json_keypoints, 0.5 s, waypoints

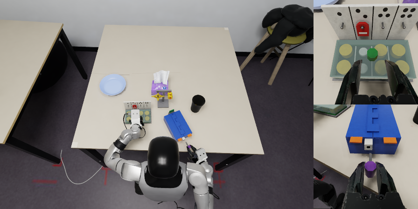R 171 -160 52, 84 42 -35, 44 -90 -1, 16. L 347 155 76, 81 5 -58, 6 -100 -1, 36. Camera -117 40 1077, 48 0 -87, 2 -100 1
{"right": {"points": [70.3, -210.2, 93.2, 163.2, -143.8, 51.9, 179.3, -176.5, 51.6]}, "left": {"points": [249.3, 148.6, 145.9, 348.6, 126.8, 76.3, 345.4, 182.3, 76.6]}}

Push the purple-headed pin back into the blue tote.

{"right": {"points": [74.1, -202.8, 96.7, 170.6, -143.9, 55.2, 179.4, -161.8, 55.0]}, "left": {"points": [249.3, 148.8, 145.9, 348.6, 126.6, 76.4, 345.4, 182.5, 76.6]}}
